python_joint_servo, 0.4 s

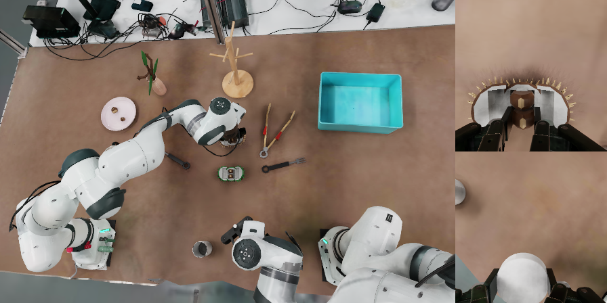R joints 64 -33 32 -163 23 131 36, -25 -194 167, 0 0 -100, 65 -76 0, 60. L joints -65 52 12 -74 -11 124 -60, 430 -79 44, 1 0 -100, 19 -98 0, 29. Camera 31 -244 1247, 27 15 -95, 4 -99 -14
right.servo_j([1.117, -0.575, 0.551, -2.846, 0.403, 2.295, 0.628])
right.gripper.move(0.060)
left.servo_j([-1.128, 0.907, 0.214, -1.300, -0.198, 2.172, -1.041])
left.gripper.move(0.029)

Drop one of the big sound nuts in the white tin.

right.gripper.move(0.020)
left.servo_j([-1.150, 0.786, 0.228, -1.341, -0.176, 2.084, -1.059])
left.gripper.move(0.000)
